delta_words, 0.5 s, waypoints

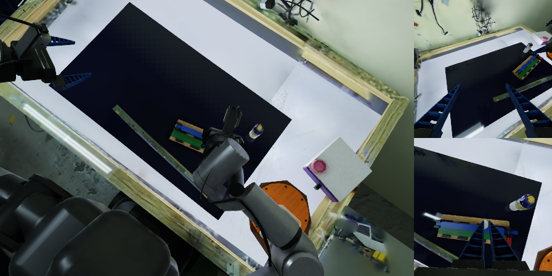R 84 822 182, 13 87 48, 96 2 -29, 10. L -324 666 353, 71 57 41, 49 1 -87, 101. Camera 927, 4 98 20, 100 -4 0

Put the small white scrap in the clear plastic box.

R right 76 up 9 near 101 tipnear 5 cw 4 tipleft 2 close 10
